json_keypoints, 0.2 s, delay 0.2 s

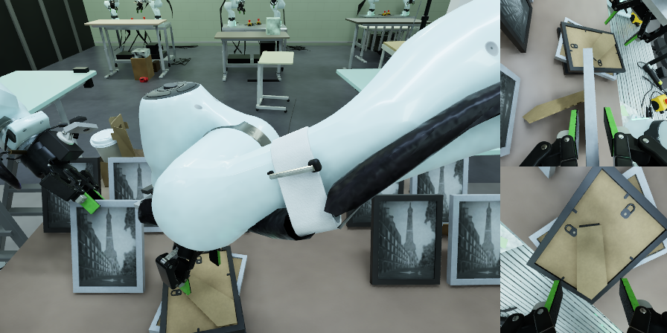R 268 136 114, 0 0 -100, 78 -62 0, 72. L 398 369 169, -34 -71 -61, -86 -2 51, 35. Camera -68 47 565, 84 0 -54, 0 -100 0
{"right": {"points": [267.2, 135.7, 234.0, 231.7, 164.6, 114.0, 303.7, 107.4, 114.1]}, "left": {"points": [438.7, 454.8, 242.5, 374.0, 368.6, 183.2, 421.1, 369.9, 155.2]}}

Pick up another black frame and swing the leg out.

{"right": {"points": [267.1, 135.7, 234.2, 231.5, 164.7, 114.1, 303.7, 107.3, 114.3]}, "left": {"points": [455.2, 491.3, 279.7, 386.3, 406.7, 221.0, 441.6, 404.1, 192.7]}}
